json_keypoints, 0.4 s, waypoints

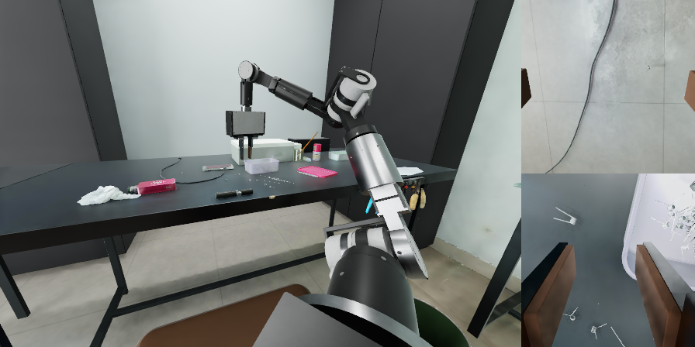R 523 -567 76, 6 -2 -100, -35 -94 0, 28. L 492 470 -85, 28 4 -96, -64 -74 -21, 74. Base. Head -56 17. Camera 96 -35 208, 53 -79 -29, -83 -56 0
{"right": {"points": [516.7, -564.8, 195.6, 531.8, -544.6, 75.9, 515.1, -589.8, 75.8]}, "left": {"points": [458.8, 466.1, 29.7, 462.4, 435.6, -95.4, 522.4, 505.1, -75.3]}, "base": [0.0, 0.0, 0.000], "head": [-0.980, 0.300]}

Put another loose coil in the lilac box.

{"right": {"points": [534.6, -467.0, 150.2, 532.8, -442.6, 30.3, 537.4, -490.7, 30.1]}, "left": {"points": [458.8, 466.1, 29.6, 462.4, 435.7, -95.6, 522.4, 505.1, -75.4]}, "base": [0.0, 0.0, 0.002], "head": [-0.977, 0.300]}
